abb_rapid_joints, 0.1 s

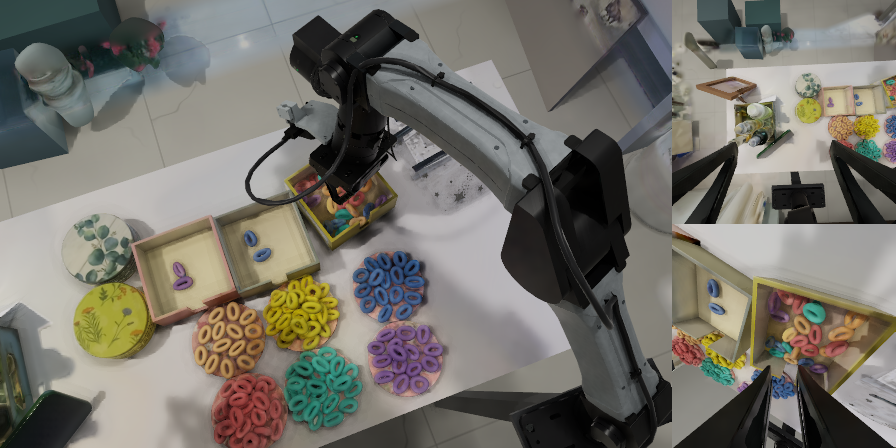R joints 22 137 123 -83 -16 -10, 389 -100 79, -20 22 -95, 49 -82 -29, 28. L joints 12 77 99 -83 6 12, 279 350 319, 48 -1 -88, -3 -100 -1, 98. Camera 150 -4 759, 28 -10 -96, -35 -94 0
T_ROB_R: MoveAbsJ [22.1,136.6,123.5,-82.9,-16.3,-9.7], vmax, fine, tool0;
T_ROB_R: g_MoveTo 27.7;
T_ROB_L: MoveAbsJ [12.0,77.2,98.9,-83.4,6.2,12.1], vmax, fine, tool0;
T_ROB_L: g_MoveTo 98.1;

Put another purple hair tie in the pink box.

T_ROB_R: MoveAbsJ [24.3,132.3,117.6,-76.1,-13.4,-37.4], vmax, fine, tool0;
T_ROB_L: g_MoveTo 98.2;
